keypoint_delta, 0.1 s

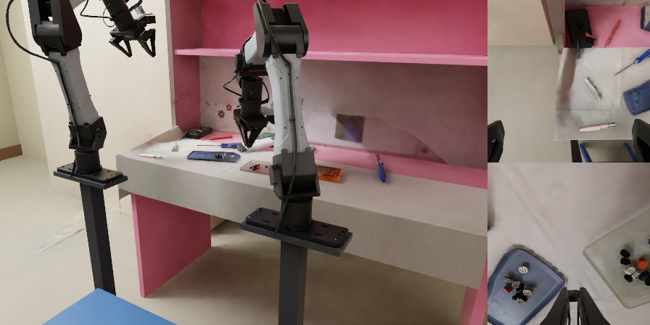R 15 306 1115, -5 98 19, 43 19 -88, 10. L -326 59 1281, 27 86 43, 86 -2 -50, 98. Camera 373, 0 31 95, 100 0 0

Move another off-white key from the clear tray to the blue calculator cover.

R475507505481479541483482568 L500500500
